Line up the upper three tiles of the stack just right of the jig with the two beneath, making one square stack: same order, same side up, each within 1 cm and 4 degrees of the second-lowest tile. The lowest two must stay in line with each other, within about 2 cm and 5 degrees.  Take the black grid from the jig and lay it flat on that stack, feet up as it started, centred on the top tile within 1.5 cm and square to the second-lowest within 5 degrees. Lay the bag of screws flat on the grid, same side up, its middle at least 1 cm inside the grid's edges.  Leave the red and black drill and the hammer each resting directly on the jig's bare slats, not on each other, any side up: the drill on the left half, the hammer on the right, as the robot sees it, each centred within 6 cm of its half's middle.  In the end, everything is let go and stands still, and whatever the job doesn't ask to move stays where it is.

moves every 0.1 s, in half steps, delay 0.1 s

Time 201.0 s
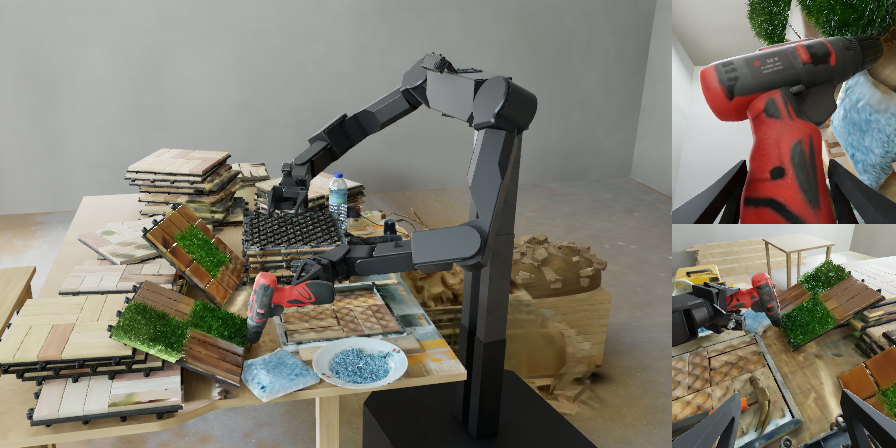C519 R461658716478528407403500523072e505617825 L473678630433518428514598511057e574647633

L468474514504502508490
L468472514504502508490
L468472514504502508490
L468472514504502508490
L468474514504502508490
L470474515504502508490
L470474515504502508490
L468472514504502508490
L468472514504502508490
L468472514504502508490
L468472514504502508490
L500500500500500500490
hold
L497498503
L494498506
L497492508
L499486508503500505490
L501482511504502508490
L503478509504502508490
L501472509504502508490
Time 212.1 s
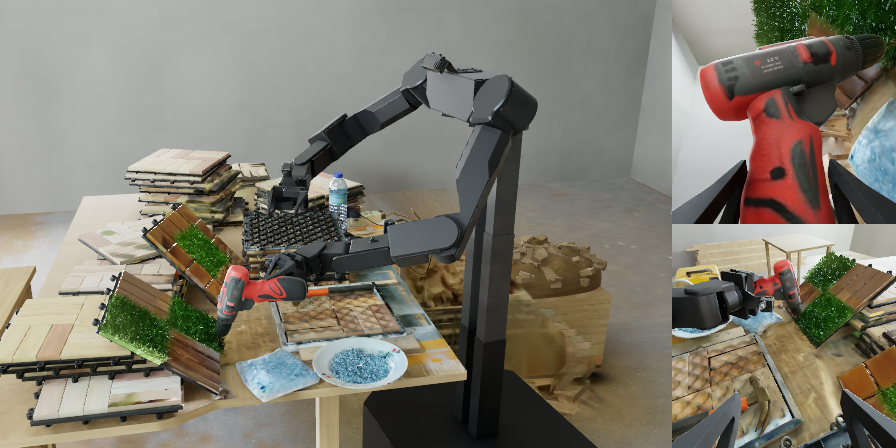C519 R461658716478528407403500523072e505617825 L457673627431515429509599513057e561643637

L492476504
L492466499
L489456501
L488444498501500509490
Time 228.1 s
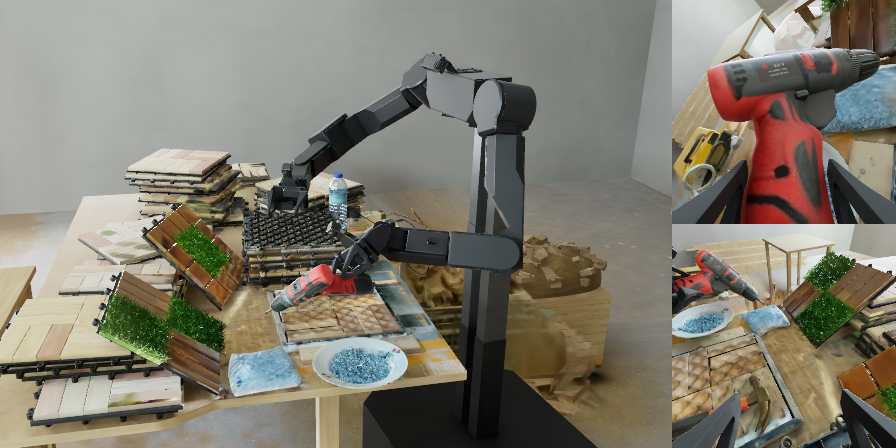C519 R461658716478528407403500523072e505617825 L498668626443534425452560564056e598657639

L533532589529498520490
L523522565519502513490
L523522565521502511490
L527520570523498518490
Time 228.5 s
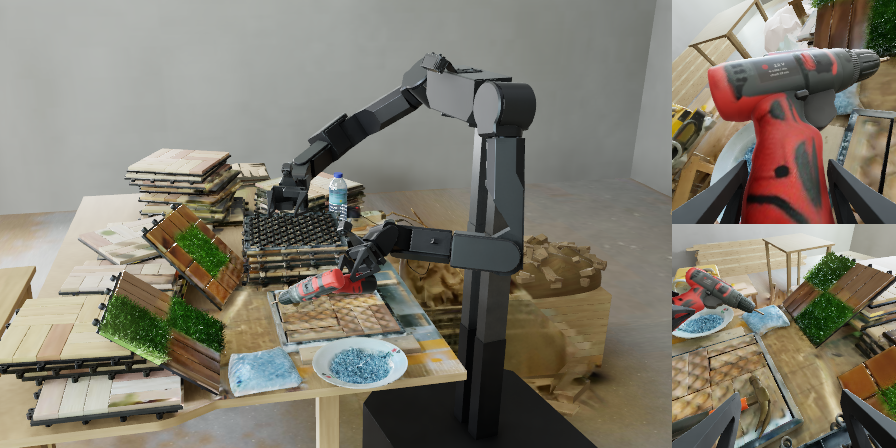C519 R461658716478528407403500523072e505617825 L503673637442538428443544569056e601662650

L524518567521500513490
L524530578523502512490
L529524577523500518490
L523520571520502511490e521510543
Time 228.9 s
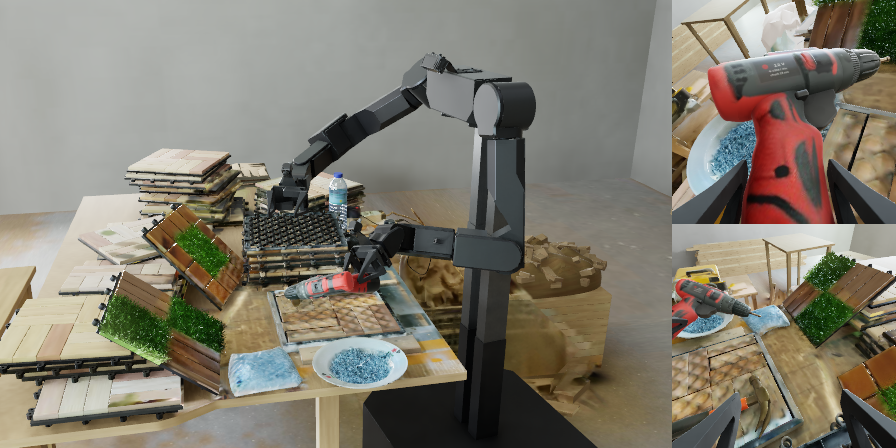C519 R461658716478528407403500523072e505617825 L507676645441539429434528570056e605665658

L523524577521504511490
L521518575520502517490
L524518573519502513490
L521526570518506508490
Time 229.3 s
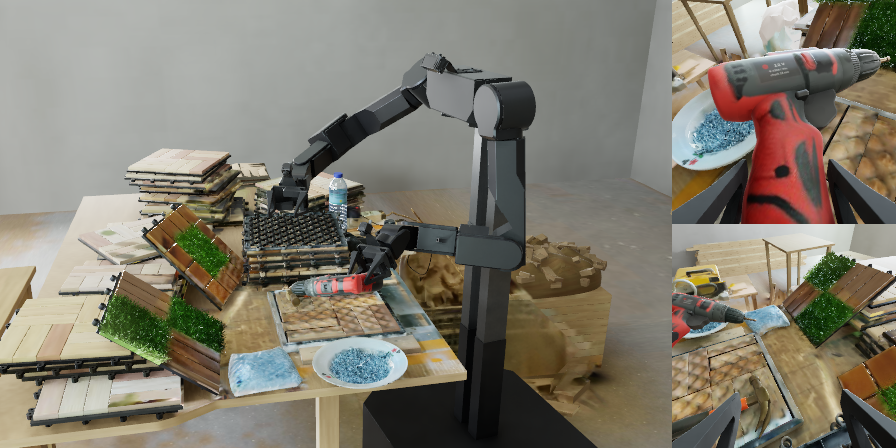C519 R461658716478528407403500523072e505617825 L511681653441542431429514569056e607667666

L517520556514504509490
L517516550512504508490
L513516549511506506490
L513512542508506503490
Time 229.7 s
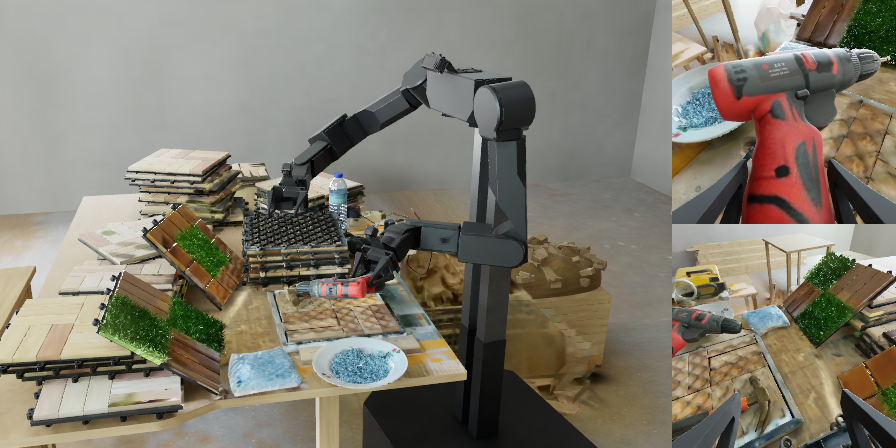C519 R461658716478528407403500523072e505617825 L513684659439543433428505569056e610668671

L511512537508506503490
L508514539508506503490
L511518537508506503490
L511522537506506502490
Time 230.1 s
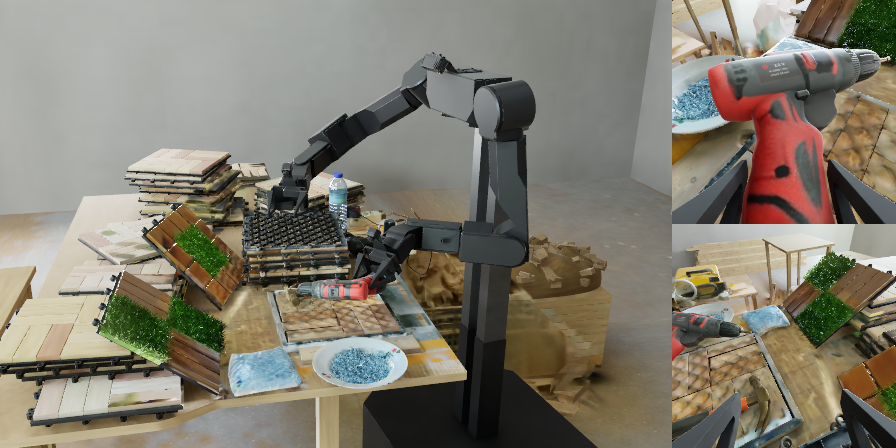C519 R461658716478528407403500523072e505617825 L514686660439543434427502569056e611668672

L513524536506506500490
L510520533506506500490
L509514528504504499490e508500507
L506510525504504499490e505500504
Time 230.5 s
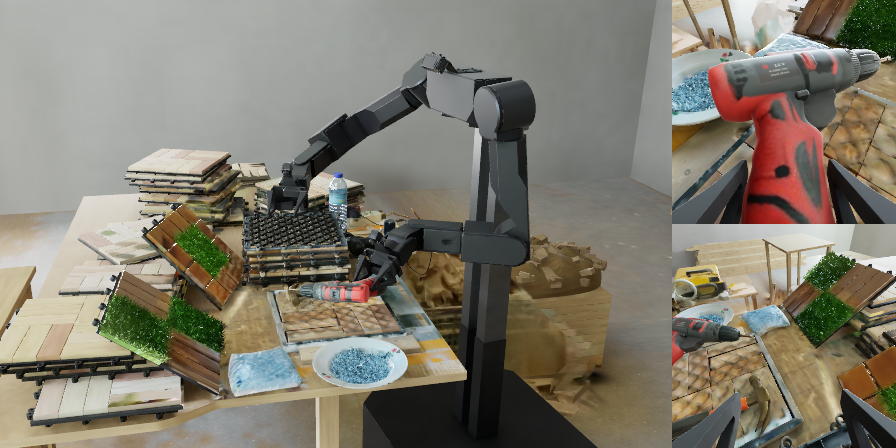C519 R461658716478528407403500523072e505617825 L515688661439543434427501568056e612668674

L503506528503508499490
L499502529502510501490
L497500527501508503490
L504502518
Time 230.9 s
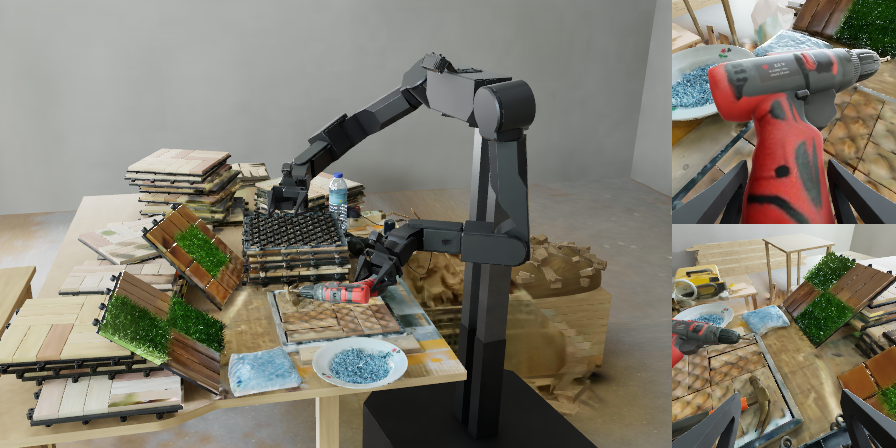C519 R461658716478528407403500523072e505617825 L515689663438544435428500569056e612668674

L506504513
L505502510
L502498507
L499496504
